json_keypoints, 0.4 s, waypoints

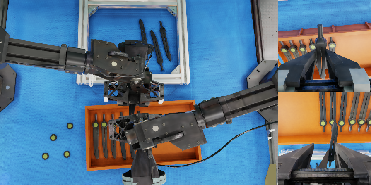R -123 -15 134, 11 -1 -99, -5 100 -1, 38. L -54 5 97, -15 2 -99, -2 -100 -2, 12. Camera -162 16 787, 19 -4 -98, 1 -100 4
{"right": {"points": [-136.7, -14.6, 252.7, -121.6, -44.2, 133.9, -124.4, 13.5, 133.2]}, "left": {"points": [-35.5, 2.3, 215.1, -54.2, -11.1, 96.3, -53.4, 20.9, 96.9]}}

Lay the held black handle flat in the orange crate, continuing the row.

{"right": {"points": [-132.4, 0.8, 242.1, -116.3, -29.8, 123.5, -119.1, 28.6, 122.5]}, "left": {"points": [-40.5, 5.8, 225.2, -58.1, -5.4, 106.6, -59.4, 14.6, 106.6]}}
